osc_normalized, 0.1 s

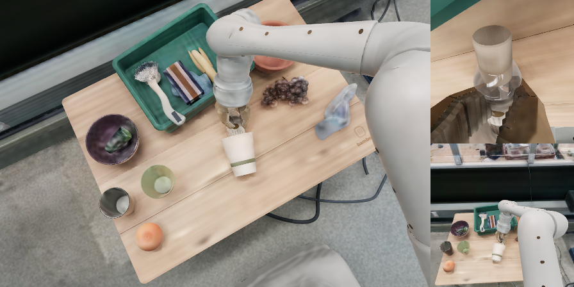R 567 -32 30, -41 25 -88, -35 -93 -10, 41. Camera 361 149 860, 22 -12 -97, -46 -89 0

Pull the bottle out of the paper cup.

[-0.010, 0.003, 0.045, -0.036, -0.115, -0.004, 1.00]
